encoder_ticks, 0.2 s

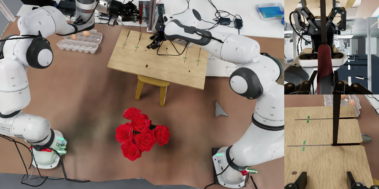R joints 20 34 18 -89 33 146 -71, 619 -6 257, 11 63 -77, 98 -18 0, 71. L joints -7 37 -17 -76 -77 106 -70, 649 59 435, -15 -98 -14, 99 -16 1, 30. Camera -206 -18 1196, 44 3 -90, 9 -100 2
2276,2432,2252,1032,2422,3705,1244,71,1971,2468,1852,1183,1175,3257,1257,30

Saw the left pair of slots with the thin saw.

2272,2452,2259,1038,2430,3715,1225,70,1978,2447,1857,1148,1186,3250,1259,0
